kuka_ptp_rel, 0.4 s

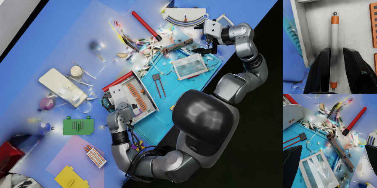R joints 10 -38 -66 -48 15 73 83, 175 -275 196, 72 35 -60, 41 -91 -4, 82. L joints -61 35 -40 4 -94 74 44, 292 50 34, 30 -23 -92, -58 -81 1, 18. Camera 130 154 1206, 10 -15 -98, -84 -55 0

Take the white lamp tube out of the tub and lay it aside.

L: PTP_REL {A1 0.24, A2 -0.31, A3 -0.72, A4 0.57, A5 2.07, A6 -0.80, A7 -1.84}
L: GRIP(18.8)
